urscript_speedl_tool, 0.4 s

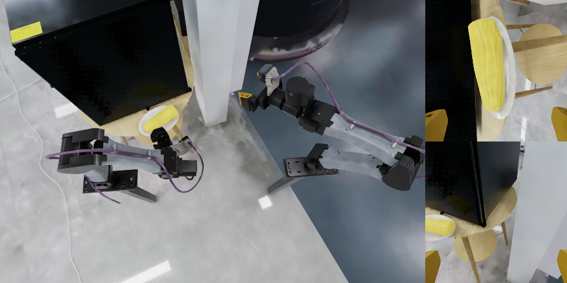R 122 707 443, -72 27 64, 66 0 75, 93. L -190 893 318, -17 54 82, 27 83 -49, 81. Camera 978, -1 95 33, 100 1 0

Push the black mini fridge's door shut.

speedl(in_tool([0.000, 0.000, 0.000, 0.00, 0.00, 0.00]), a=5) # right
rq_move(0) # right
speedl(in_tool([-0.002, -0.005, -0.002, 0.00, 0.00, 0.01]), a=5) # left
rq_move(1) # left
